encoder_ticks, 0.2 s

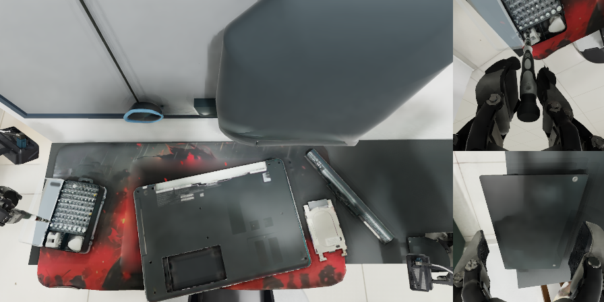R joints 28 -61 -123 -114 -36 27 -12, 192 -470 7, 16 1 -99, 99 4 16, 90. L joints -38 4 40 -120 2 -8 -83, 264 398 198, -7 -4 -100, -55 -83 8, 16. Camera 187 9 760, 33 1 -94, 0 -100 -1
2370,1357,654,751,1638,2354,1916,90,1621,2094,2502,687,2072,1952,1103,16

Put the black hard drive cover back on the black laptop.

2364,1361,661,757,1644,2352,1918,59,1621,2094,2502,687,2072,1952,1103,0
